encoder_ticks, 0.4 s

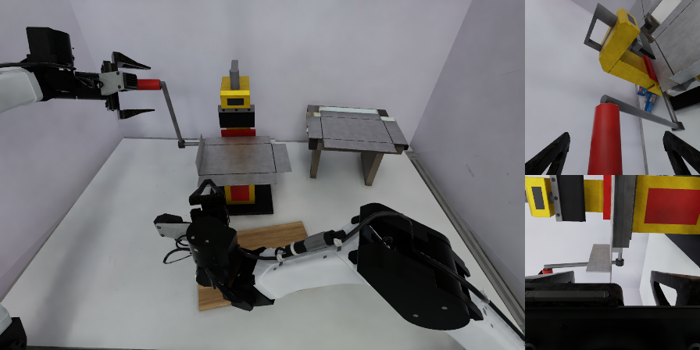R joints 73 140 95 45 62 -91, 316 119 165, 98 18 -2, -1 -3 -100, 84. L joints 5 113 104 -20 60 88, 524 289 322, 50 -82 -26, -51 -4 -86, 95. Camera -85 3 589, 75 0 -66, 1 -100 1
2874,3644,3126,2559,2757,1007,84,2100,3330,3230,1824,2729,3048,95

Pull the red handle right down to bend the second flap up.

2874,3644,3126,2561,2758,1007,85,2099,3330,3233,1824,2729,3048,95
